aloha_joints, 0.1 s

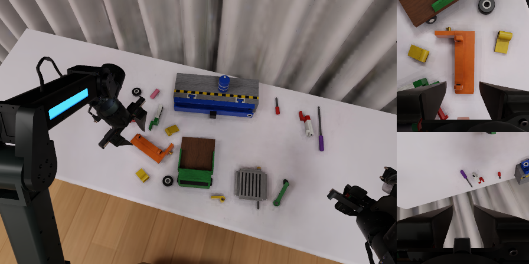R joints -14 64 35 -19 -6 10, 311 -302 198, 69 -4 -72, 27 94 21, 29. L joints 4 130 89 -55 15 -59, 394 237 56, -8 -28 -96, -91 42 -4, 49. Camera 149 6 763, 38 7 -92, 20 -98 0
[0.067, 2.269, 1.559, -0.952, 0.263, -1.037, 0.58, -0.244, 1.111, 0.620, -0.324, -0.105, 0.174, 0.35]

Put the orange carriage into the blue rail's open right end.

[0.066, 2.274, 1.562, -0.965, 0.261, -1.037, 0.57, -0.241, 1.106, 0.624, -0.328, -0.115, 0.171, 0.35]
